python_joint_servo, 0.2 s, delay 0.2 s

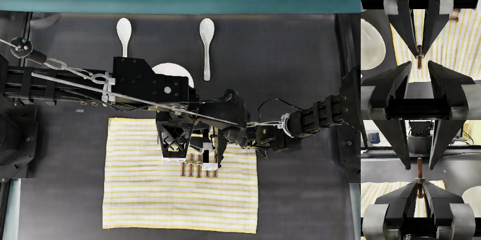R joints -1 30 42 -1 -75 1, 2 25 95, 0 100 3, 100 0 -1, 4. L joints 1 21 -10 -1 84 0, 3 32 133, -1 7 -100, -100 -1 1, 22. Camera -162 6 797, 27 1 -96, 2 -100 -1
right.servo_j([-0.011, 0.527, 0.739, -0.012, -1.302, 0.010])
right.gripper.move(0.004)
left.servo_j([0.009, 0.363, -0.173, -0.009, 1.458, 0.002])
left.gripper.move(0.022)

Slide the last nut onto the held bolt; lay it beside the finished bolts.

right.gripper.move(0.000)
left.servo_j([0.009, 0.333, -0.240, -0.009, 1.526, 0.001])
